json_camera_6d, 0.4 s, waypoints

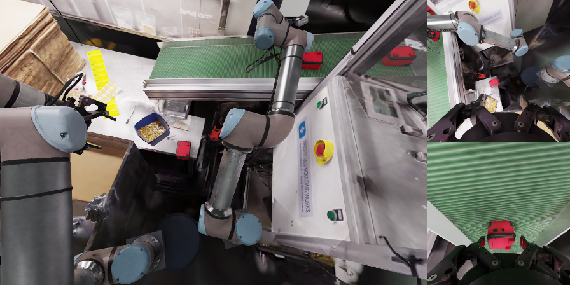R 432 -429 849, 79 36 50, 21 -92 33, 88. L -323 -27 526, 34 27 90, -38 92 -13, 88. Camera 980, 12 -41 -90
{"right": {"position": [0.432, -0.429, 0.849], "rotation": [-0.581, 0.157, 0.799, 0.211, -0.919, 0.334], "gripper": 0.088}, "left": {"position": [-0.323, -0.027, 0.526], "rotation": [0.859, 0.295, -0.419, -0.380, 0.915, -0.135], "gripper": 0.088}}

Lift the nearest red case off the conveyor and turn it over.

{"right": {"position": [0.445, -0.423, 0.852], "rotation": [-0.578, 0.150, 0.802, 0.225, -0.916, 0.333], "gripper": 0.088}, "left": {"position": [-0.304, -0.035, 0.520], "rotation": [0.857, 0.037, -0.515, -0.162, 0.966, -0.201], "gripper": 0.088}}
